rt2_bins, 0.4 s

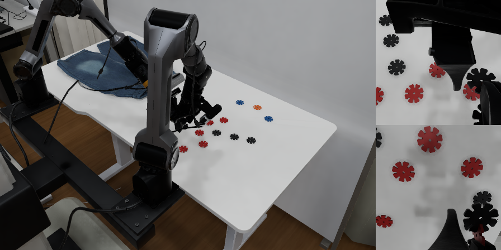R 243 -166 101, -5 21 -98, -100 -8 3, 48. L 242 -137 113, 4 -75 -66, -100 -8 3, 1. Camera -344 -717 794, 56 51 -66, 67 -74 0

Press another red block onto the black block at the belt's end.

0 158 111 133 123 124 170 127 135 158 122 124 162 150 255
